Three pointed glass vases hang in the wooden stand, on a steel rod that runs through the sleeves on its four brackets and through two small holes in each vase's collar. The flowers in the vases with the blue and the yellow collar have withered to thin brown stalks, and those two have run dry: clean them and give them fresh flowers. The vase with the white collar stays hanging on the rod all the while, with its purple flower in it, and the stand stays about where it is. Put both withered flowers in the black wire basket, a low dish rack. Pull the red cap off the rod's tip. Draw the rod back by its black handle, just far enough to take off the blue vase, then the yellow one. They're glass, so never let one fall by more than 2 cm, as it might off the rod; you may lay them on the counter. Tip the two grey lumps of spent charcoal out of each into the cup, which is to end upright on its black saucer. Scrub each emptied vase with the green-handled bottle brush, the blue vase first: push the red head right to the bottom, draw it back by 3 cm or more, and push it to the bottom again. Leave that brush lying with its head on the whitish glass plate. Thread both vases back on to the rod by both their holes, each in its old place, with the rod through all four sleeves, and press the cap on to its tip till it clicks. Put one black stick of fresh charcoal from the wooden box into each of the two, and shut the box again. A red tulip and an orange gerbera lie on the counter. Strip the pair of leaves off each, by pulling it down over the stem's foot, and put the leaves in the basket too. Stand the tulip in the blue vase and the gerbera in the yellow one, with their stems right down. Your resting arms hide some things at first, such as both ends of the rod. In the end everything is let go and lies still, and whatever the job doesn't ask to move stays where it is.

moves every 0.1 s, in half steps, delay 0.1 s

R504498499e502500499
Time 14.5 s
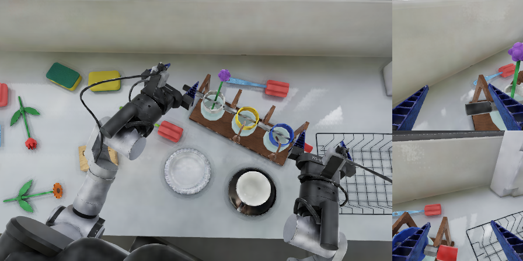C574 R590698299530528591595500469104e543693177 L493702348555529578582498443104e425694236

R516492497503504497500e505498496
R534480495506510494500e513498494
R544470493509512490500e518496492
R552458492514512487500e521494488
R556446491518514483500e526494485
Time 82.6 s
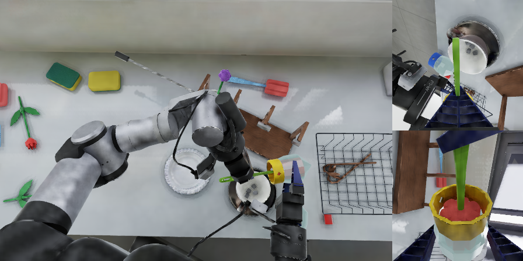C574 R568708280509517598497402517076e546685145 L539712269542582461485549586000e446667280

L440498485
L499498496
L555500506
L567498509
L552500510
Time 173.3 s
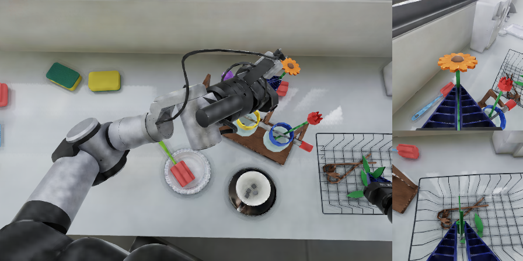C574 R627713275503574567600500496014e596643172 L556671328575542551557497418005e445666282

L498504501
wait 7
R498534501 L497516497504502499496
R498568501 L496530495506504498496
R499598496 L490544491
R502608495 L488544489
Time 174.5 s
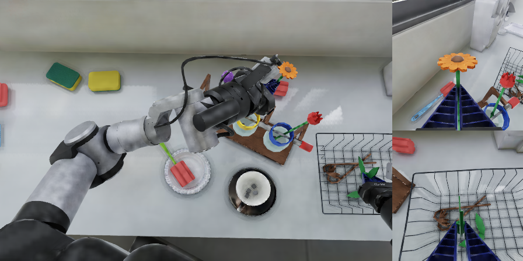C574 R627723275503574567600499496014e595648175 L555676328576541551556499417005e443668280

R502596493 L489550487497500503496
R504580494 L490554489494500506496
R507540495501502502527 L494554487493500509496
R504508501501502502527 L494558487491500510496
R504498501500502500520 L495560487491500510496
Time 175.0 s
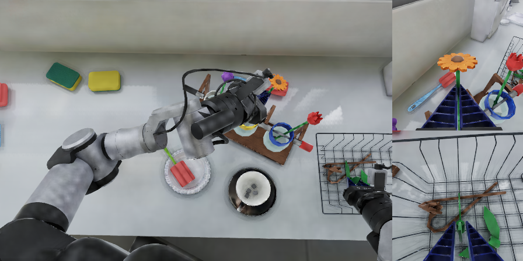C574 R627741275503574567600500496028e590659180 L552689325574546549556499417005e440673277

L494560489491500511496
L494550487494500506496
L490538489
L493526492504500494496
L498512494507500491496
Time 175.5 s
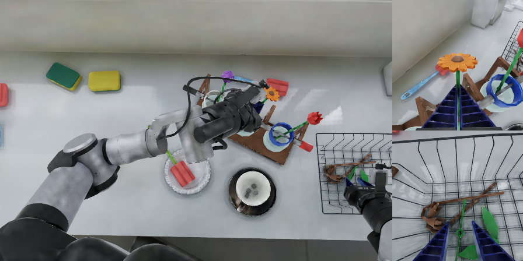C574 R627741275503574567600500496040e590659180 L550701323571551548556498417005e439675275

L498508494502500495496
L501502496
hold
hold
hold
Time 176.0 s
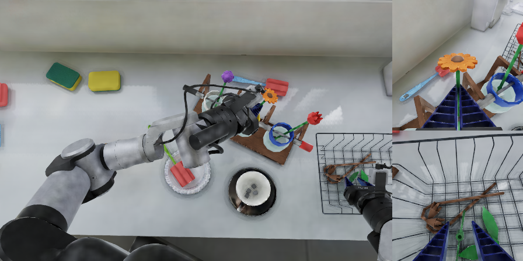C574 R627741275503574567600500496040e590659180 L550702322573548549556498417005e437678272

hold
R501472497 L499500498500500500526
R501444497 L499500498500500500526
R501412502 L483488489500500500518
R496392501 L467478478
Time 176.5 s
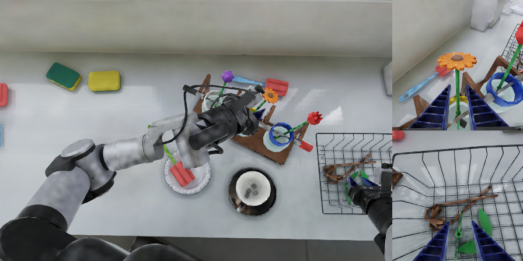C574 R628733274503575567600500495040e592655177 L549702321573548549556498417029e435678272

R499406504 L438462481
R497432503 L415452487
R496466501 L405452507
R501484504 L409458519
L429468520
